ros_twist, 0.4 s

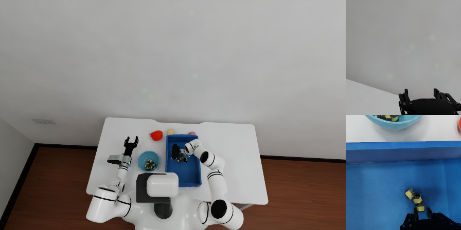R 415 -87 32, 16 8 -98, 99 2 16, 24. L 473 277 153, 100 -7 -6, -4 -93 36, 62. Camera -112 -36 1417, 53 4 -84, 8 -100 1

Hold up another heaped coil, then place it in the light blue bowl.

right_twist: {linear: {x: 0.000, y: 0.014, z: -0.010}, angular: {x: 0.01, y: 0.01, z: 0.01}}
right_gripper: {position: 0.000}
left_twist: {linear: {x: 0.000, y: 0.000, z: 0.000}, angular: {x: 0.00, y: 0.00, z: 0.00}}
left_gripper: {position: 0.062}
